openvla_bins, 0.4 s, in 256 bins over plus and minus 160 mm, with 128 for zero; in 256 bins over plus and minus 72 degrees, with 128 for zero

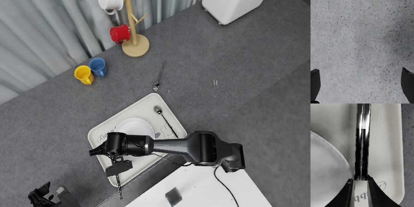R -176 181 684, -29 30 91, -91 21 -36, 13. L -348 326 588, -30 -11 95, 47 85 24, 99. Camera 756, -1 -35 -94

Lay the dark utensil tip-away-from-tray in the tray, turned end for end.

120 151 152 129 131 118 0 128 128 128 128 128 128 255
